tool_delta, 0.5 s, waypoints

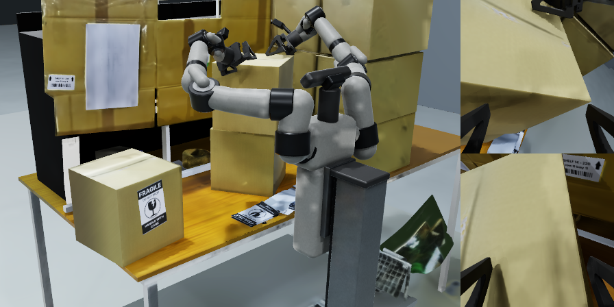R 162 371 2143, -80 60 7, 33 33 88, 88. L 51 358 1919, 64 37 67, 73 -56 -39, 90. Camera 885, 0 34 94, 100 0 0

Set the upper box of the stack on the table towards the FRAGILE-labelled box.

R493471514505496504501 L494491515500500503499
